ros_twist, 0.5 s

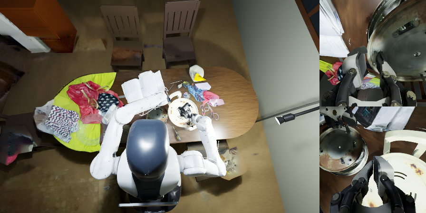R 410 -229 201, 61 69 -40, 69 -70 -15, 0. L 461 -28 146, 10 20 -97, -95 -28 -16, 16. Camera 66 -49 1324, 31 -2 -95, -2 -100 1

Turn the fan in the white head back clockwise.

right_twist: {linear: {x: -0.001, y: -0.006, z: -0.002}, angular: {x: 0.00, y: 0.01, z: 0.00}}
right_gripper: {position: 0.000}
left_twist: {linear: {x: -0.002, y: 0.001, z: -0.034}, angular: {x: 0.00, y: 0.00, z: 0.00}}
left_gripper: {position: 0.000}
